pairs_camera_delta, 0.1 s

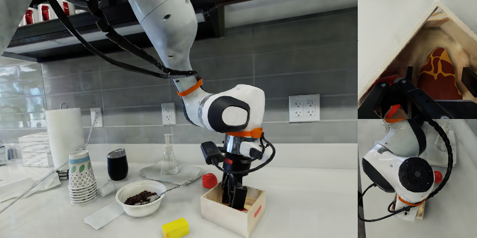R 140 256 524, -14 98 11, 3 -11 99, 65. Camera 333, -7 -99 -11

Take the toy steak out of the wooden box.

position x=+0 y=+0 z=+0 rotation rx=+0.0 ry=+0.1 rz=-0.1 grip=-4
